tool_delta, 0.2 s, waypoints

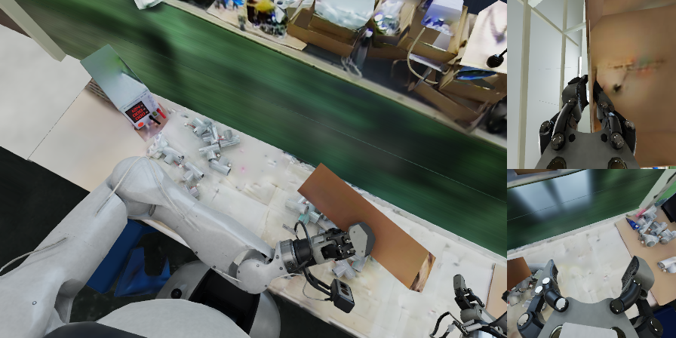R 561 710 -105, 60 59 54, 68 -1 -74, 121. L 228 538 32, 90 -35 28, 24 90 36, 6. Camera 916, 0 95 30, 100 0 0

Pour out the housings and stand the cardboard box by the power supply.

R500500500500500500500 L467480498494513489494
